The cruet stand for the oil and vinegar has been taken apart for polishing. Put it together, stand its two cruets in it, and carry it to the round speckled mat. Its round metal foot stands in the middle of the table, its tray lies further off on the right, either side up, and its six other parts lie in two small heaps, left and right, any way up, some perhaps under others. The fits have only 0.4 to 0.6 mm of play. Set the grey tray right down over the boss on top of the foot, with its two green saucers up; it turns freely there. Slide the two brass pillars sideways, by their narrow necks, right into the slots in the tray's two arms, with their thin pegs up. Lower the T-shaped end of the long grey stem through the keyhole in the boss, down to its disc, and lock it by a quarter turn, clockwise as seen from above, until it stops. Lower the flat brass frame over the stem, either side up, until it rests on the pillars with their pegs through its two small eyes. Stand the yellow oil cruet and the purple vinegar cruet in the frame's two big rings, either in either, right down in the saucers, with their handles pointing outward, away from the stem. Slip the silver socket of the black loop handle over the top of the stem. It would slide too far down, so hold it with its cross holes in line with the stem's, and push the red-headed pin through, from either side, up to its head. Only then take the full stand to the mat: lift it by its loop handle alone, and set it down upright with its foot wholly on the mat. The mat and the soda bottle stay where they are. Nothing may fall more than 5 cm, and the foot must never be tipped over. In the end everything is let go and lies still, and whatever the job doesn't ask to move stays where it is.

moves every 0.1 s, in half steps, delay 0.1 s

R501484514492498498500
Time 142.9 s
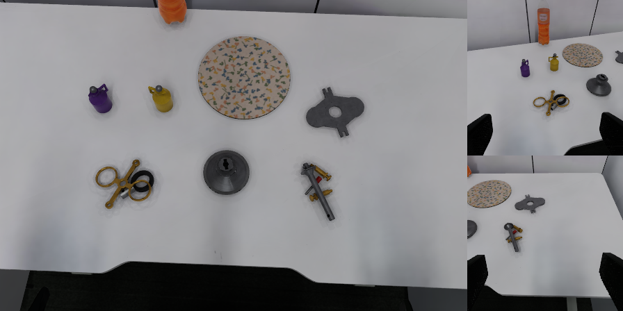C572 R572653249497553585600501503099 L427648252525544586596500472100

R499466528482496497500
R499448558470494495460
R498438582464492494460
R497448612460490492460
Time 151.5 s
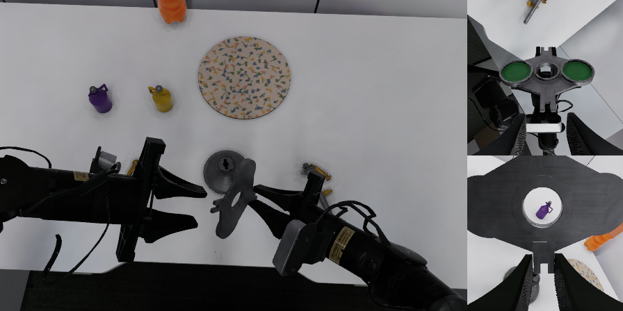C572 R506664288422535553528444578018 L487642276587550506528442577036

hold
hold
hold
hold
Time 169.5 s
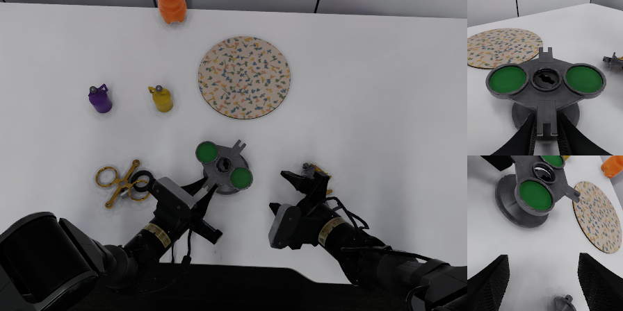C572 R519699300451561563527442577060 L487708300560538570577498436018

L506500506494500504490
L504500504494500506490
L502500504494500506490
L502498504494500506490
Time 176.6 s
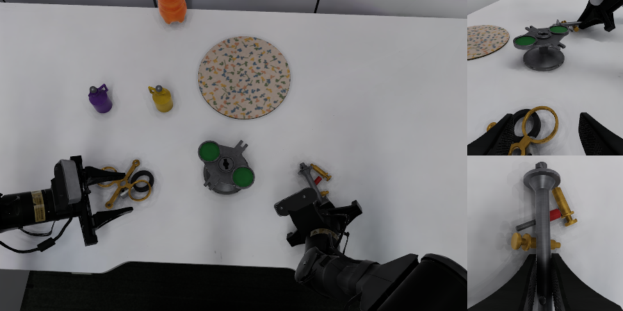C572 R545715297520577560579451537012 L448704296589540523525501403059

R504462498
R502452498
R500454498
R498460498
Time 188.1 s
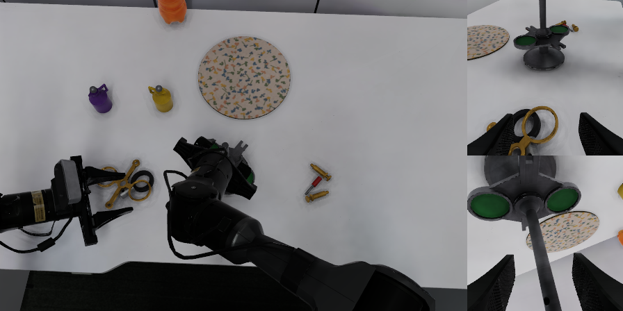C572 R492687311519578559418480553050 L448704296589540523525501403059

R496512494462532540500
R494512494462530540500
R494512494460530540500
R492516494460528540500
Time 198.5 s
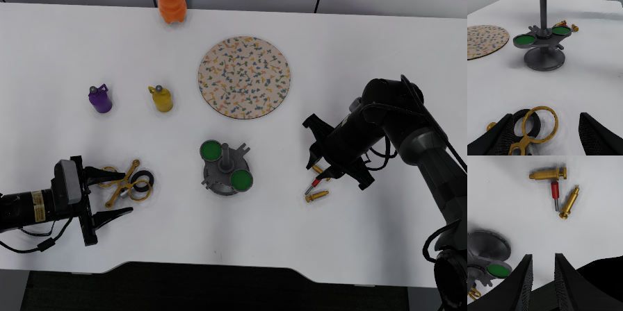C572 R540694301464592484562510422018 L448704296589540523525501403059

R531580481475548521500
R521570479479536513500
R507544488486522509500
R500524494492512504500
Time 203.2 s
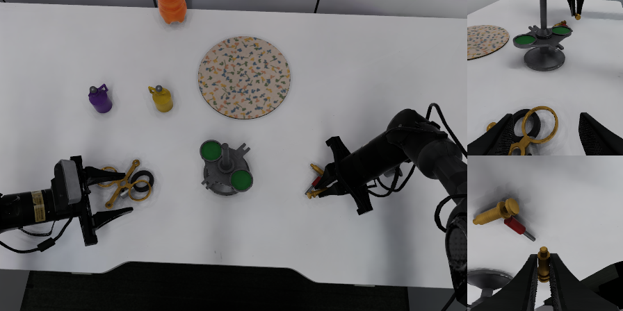C572 R543710295450585483535502406009 L448704296589540523525501403059

R458416512540482506492
R435400513554474508492
R409402516566468509492
R397408523573466511492
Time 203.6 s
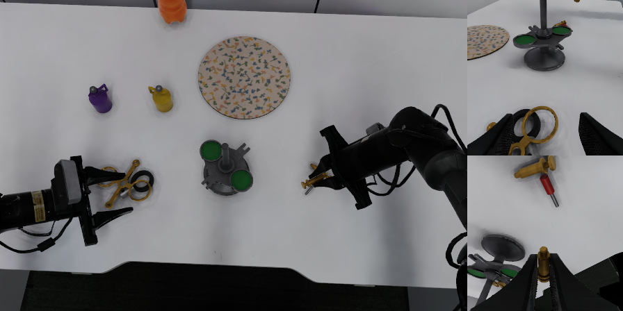C572 R537696299449586498544524414009 L448704296589540523525501403059

R391416523574466509492
R389422523576466509492
R385428519578468507492
R383432517580470504492
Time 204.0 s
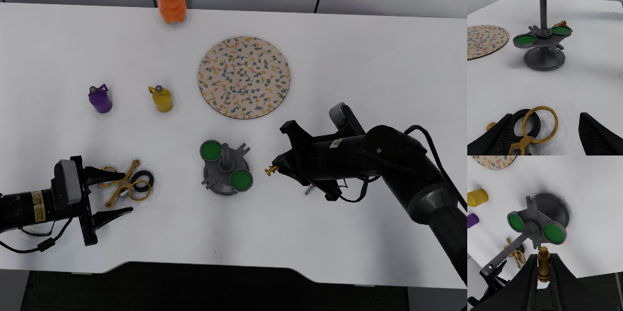C572 R519682303442579521558557442009 L448704296589540523525501403059

R384440511582474498492
R386446509584478494492
R396466503581484486492
R406482498579488478492
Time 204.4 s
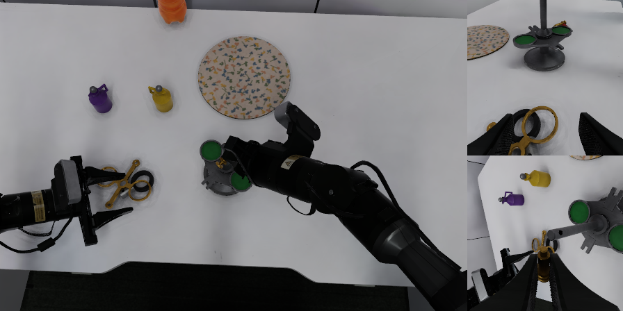C572 R498672305437565543565574484009 L448704296589540523525501403060

R426512493573494467492
R440538491568498459492
R463570486564504445492
R477586483559508437492
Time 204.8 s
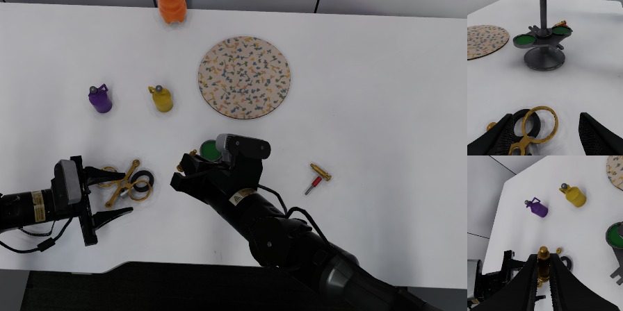C572 R483671303442553562576563517009 L448704296589540523525501403060

R497602480555508430492
R513612481551510426492
R527612487541510432492
R534606493533508440492
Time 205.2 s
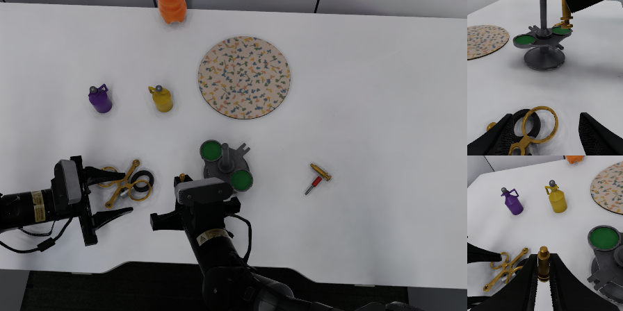C572 R480687299462550577592525529009 L448704296589540523525501403060

R538574506522508459492
R539548514515506471492
R531520515511504483492
R522508509508502490492
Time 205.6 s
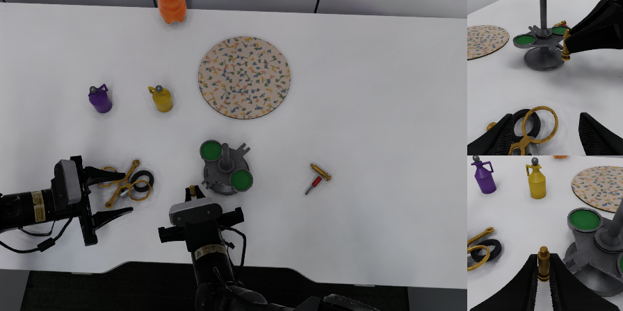C572 R483698298474549583596503529009 L448704296589540523525501403060

R516504507508502492492
R514504505506502492492
R514502505506502494492
R514502505506502494492
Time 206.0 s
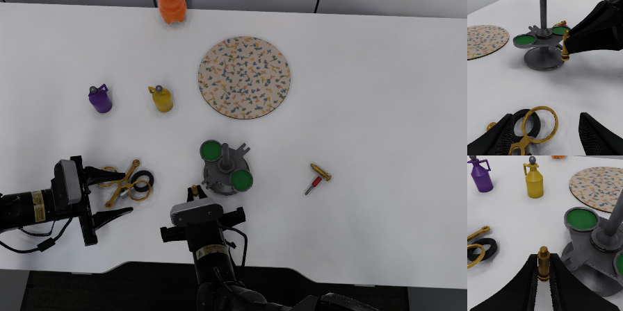C572 R484699299474549583596502528009 L448704296589540523525501403060

R512502503506502494492
R508502504
R504502502
hold
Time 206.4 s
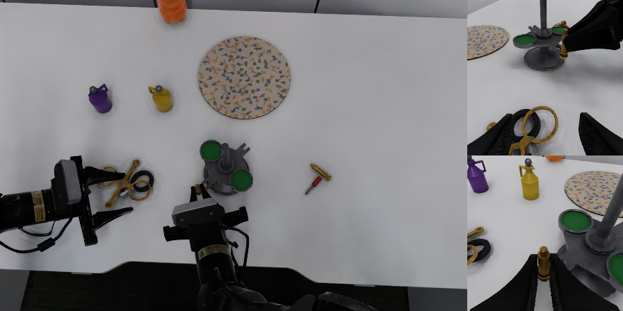C572 R485699299476547585596498528009 L448704296589540523525501403060

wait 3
R502500504
R506500506
R508500508
R508500508
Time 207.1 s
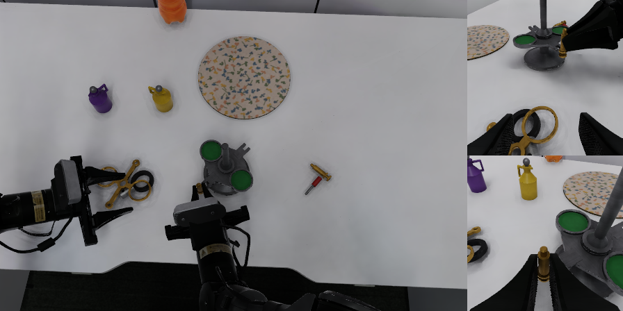C572 R486699300477547585596497528009 L448704296589540523525501403060

R506498508
R506498510
R508498508
R508498506
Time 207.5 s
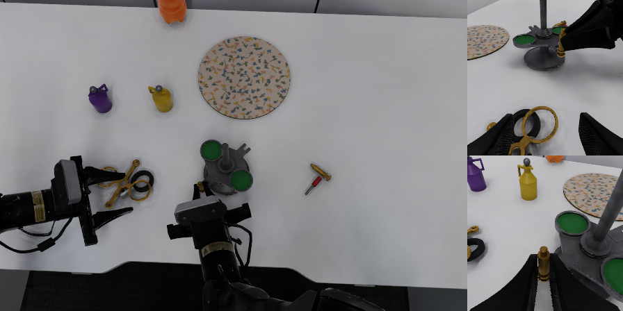C572 R486699301476547585595496529009 L448704296589540523525501403060

R508498506
R508498506496504504492
R508498506496504504492
R508498506498504504492
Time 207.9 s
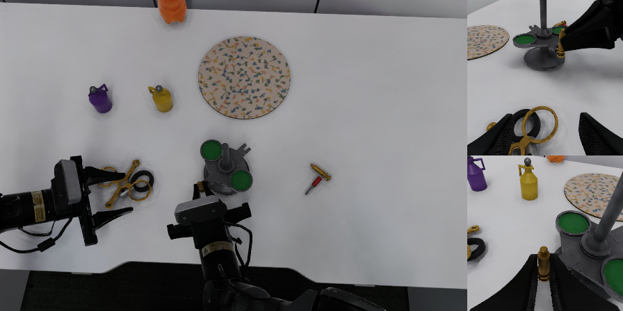C572 R486699301475547585595496530009 L448704296589540523525501403060

R508498506
R508498506
R506498506
R506498504
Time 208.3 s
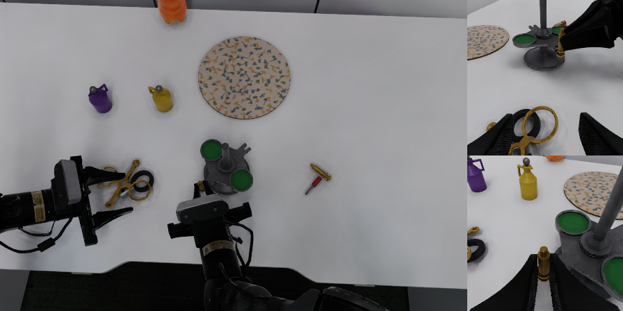C572 R487699301475548584596498529009 L448704296589540523525501403060

hold
R494500492
R492500492
R492500494
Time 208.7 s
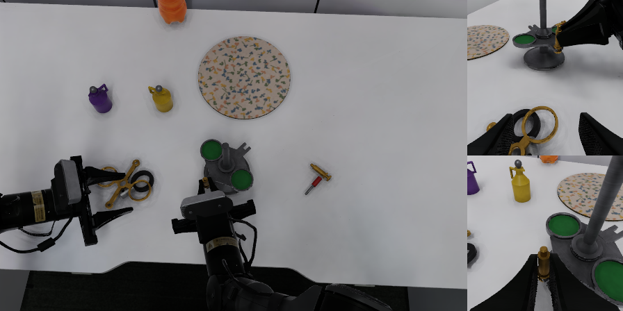C572 R489699303477547585596497527009 L448704296589540523525501403060

R494500494
R494500494
R494500496
R496500498
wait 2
R504500506
R511500512
R510500510
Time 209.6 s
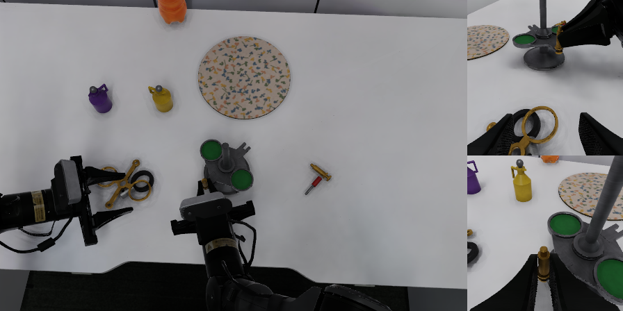C572 R489699302477547585596498527009 L448704296589540523525501403060

R506500508
R504502504
R502502504
R502502504
R502502504
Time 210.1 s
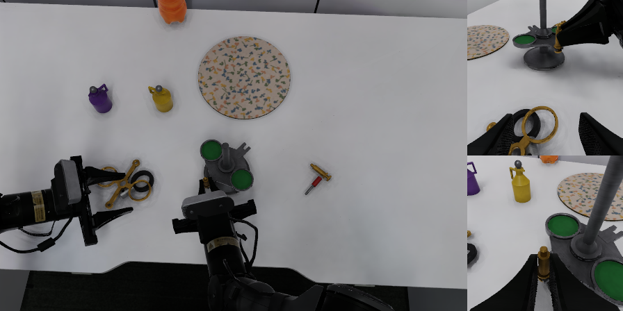C572 R489699303477547585596498527009 L448704296589540523525501403060

hold
hold
hold
hold
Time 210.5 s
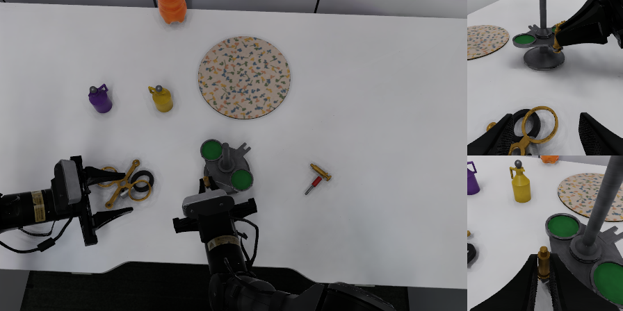C572 R489699303476547585596498528009 L448704296589540523525501403060

R502500502
R504500504
R504500504
hold
hold
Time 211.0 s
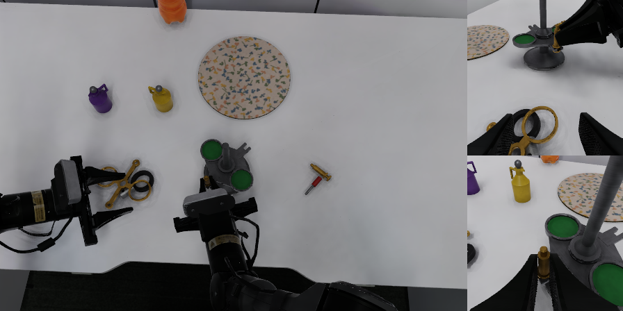C572 R489699303476547585596498528009 L448704296589540523525501403060

hold
R502500502500502500514
R502500502500502500514
R502500502500500500510
hold
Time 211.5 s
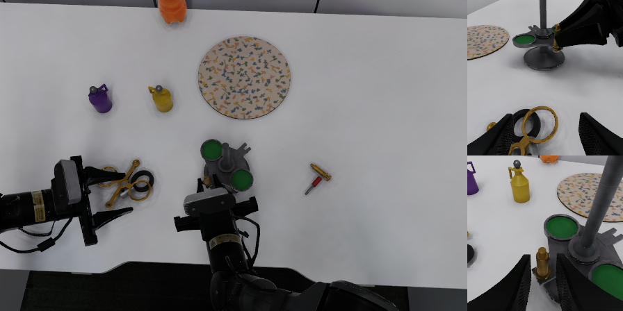C572 R490699304476547585596498528021 L448704296589540523525501403060

hold
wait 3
R503490474
R510478452
R520460443496498504500
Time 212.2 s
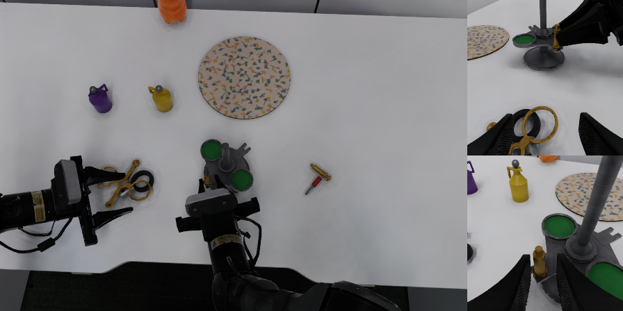C572 R491698302476548585596498528022 L448704296589540523525501403060

R528446447494496506500
R522442463482480511500
R513446473470464511500
R501462482466452505506
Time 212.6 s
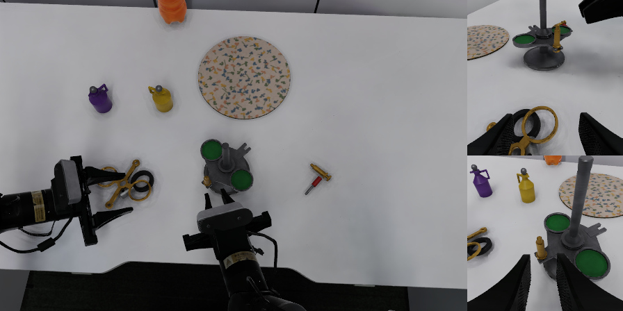C572 R494689294468551580594506534022 L448704296589540523525501403060

R495474484468448497506
R503492488469446485500
R516504489471446475500
R536510502473450467500
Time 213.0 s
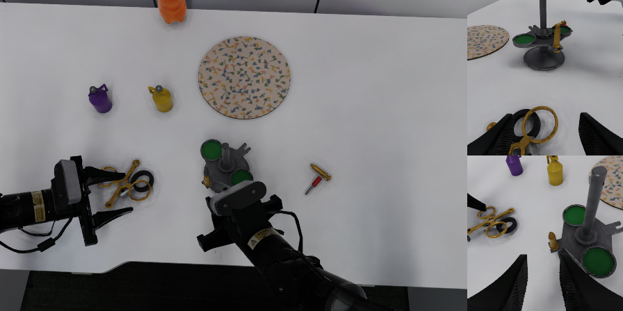C572 R494686293450565557582515555027 L448704296589540523525501403060

R555514512474454461500
R583524526472460453500
R604532535470466447500
R622540543467474443500
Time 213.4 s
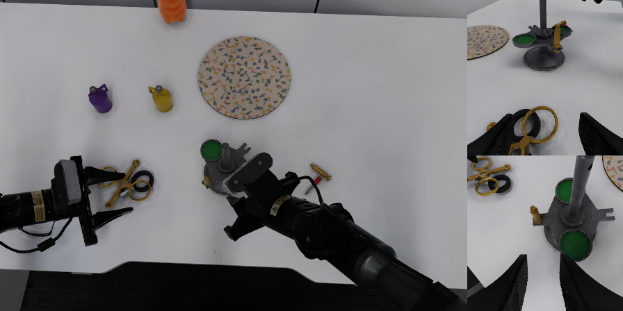C572 R504689296455583532570510571027 L448704296589540523525501403060

R632546546467482443500
R634548548468488447500
R632548552468492451500
R615552555470496457500
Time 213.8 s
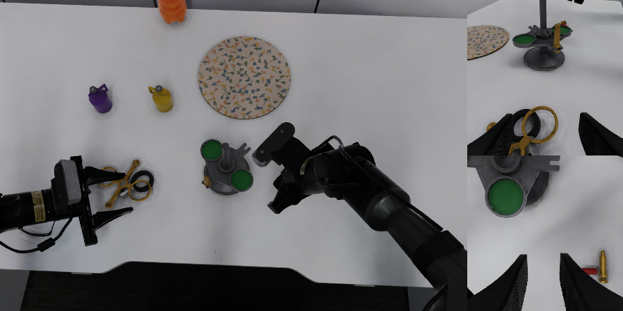C572 R525696304480597512565503576027 L448704296589540523525501403060

R598554554472498463500
R566552547479498475500
R540550540485498485500
R517532525492498492500
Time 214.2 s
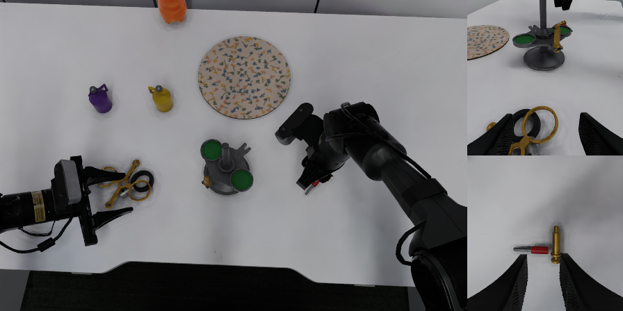C572 R541705312499600499566502576027 L448704296589540523525501403060

R507516514496498496500
R502504506
R500502504
R498502504
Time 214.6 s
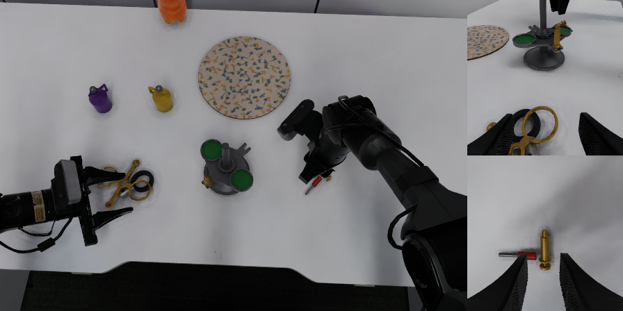C572 R542708315501600497566502575027 L448704296589540523525501403060

R498502504
hold
hold
hold
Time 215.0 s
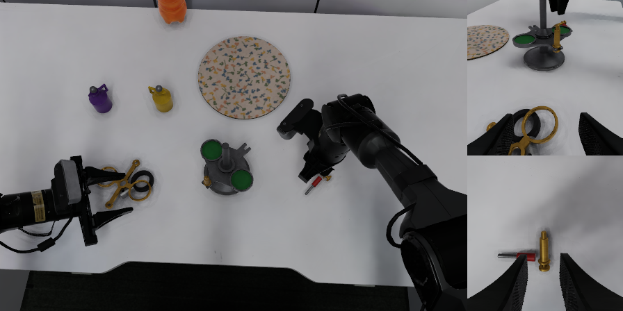C572 R542709315501600496565502576027 L448704296589540523525501403060

hold
hold
R502524500
R502548500
R502558500
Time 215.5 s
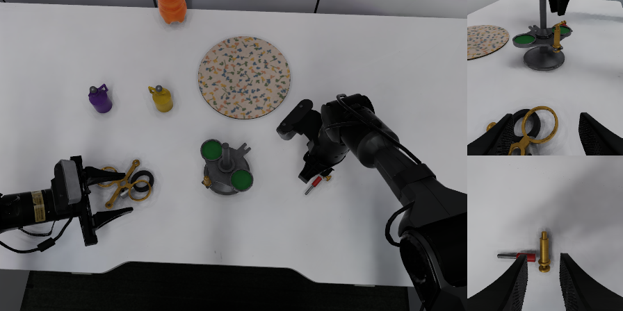C572 R542710315502600496565502576027 L448704296589540523525501403060

R502560498
R504546498
R504536498
R502522498
